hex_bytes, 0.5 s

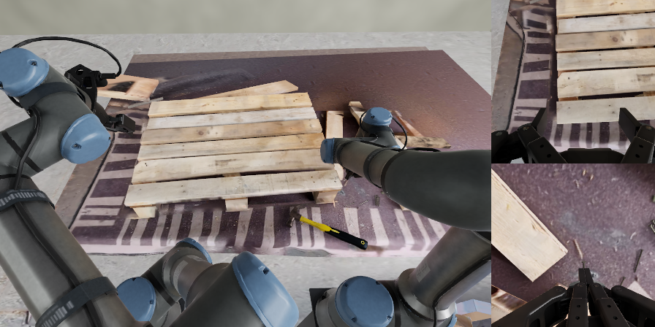R 398 824 607, 0 100 0, 59 0 -81, 1. L -365 476 504, -3 88 48, 100 2 3, 88. Camera 894, -1 77 64, 100 2 0

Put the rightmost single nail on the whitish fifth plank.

7BD4CC3707F87FC8C5FFC800800800800800800000
